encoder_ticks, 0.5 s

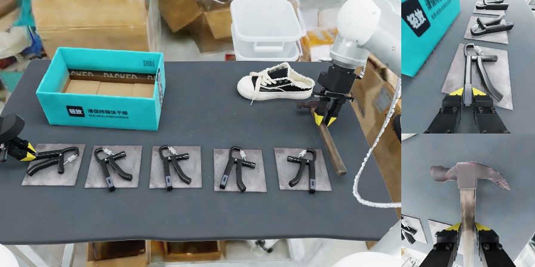R joints -5 54 -4 70 -68 -13 102, 834 -420 60, -38 17 -91, 5 -98 -21, 26. L joints 88 89 22 80 60 23 7, 734 466 25, 9 -43 -90, -98 -20 0, 16. Camera 141 -4 849, 63 -3 -77, -2 -100 2
1987,2664,2001,2840,1279,1904,3206,26,3046,3058,2298,2963,2727,2307,2125,16

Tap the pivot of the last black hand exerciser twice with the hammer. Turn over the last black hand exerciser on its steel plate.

1970,2688,1986,2809,1289,1916,3189,0,3045,3059,2300,2965,2728,2308,2125,0
